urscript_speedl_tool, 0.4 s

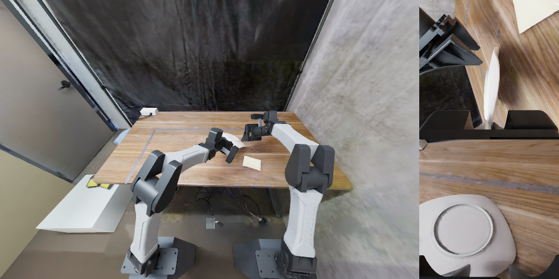R 224 557 517, -49 67 56, 87 33 37, 59. L 77 523 503, 61 49 62, -36 87 -34, 11. Camera 650, -1 72 69, 100 2 0

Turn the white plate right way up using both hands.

speedl(in_tool([0.056, 0.055, 0.058, -0.01, 0.12, -0.31]), a=5) # right
rq_move(55) # right
speedl(in_tool([0.000, -0.001, 0.000, 0.00, 0.00, 0.00]), a=5) # left
rq_move(217) # left
